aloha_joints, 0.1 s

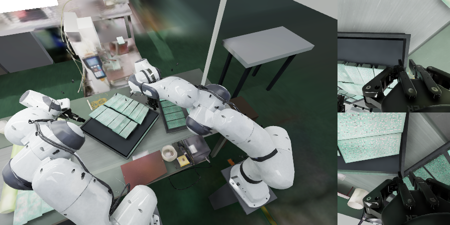R joints 49 60 -39 -62 34 92 152, 607 7 93, -30 -10 -95, 61 -79 -11, 25. L joints 35 47 -17 -81 -11 123 78, 693 497 95, 9 -35 -93, 79 60 -15, 23. Camera -52 179 956, 55 -22 -81, -38 -93 0
[0.609, 0.812, -0.300, -1.420, -0.194, 2.141, 1.361, 0.26, 0.848, 1.051, -0.681, -1.075, 0.588, 1.612, 2.649, 0.28]

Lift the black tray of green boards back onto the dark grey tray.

[0.612, 0.837, -0.297, -1.381, -0.193, 2.121, 1.362, 0.26, 0.859, 1.061, -0.707, -1.074, 0.612, 1.605, 2.639, 0.29]
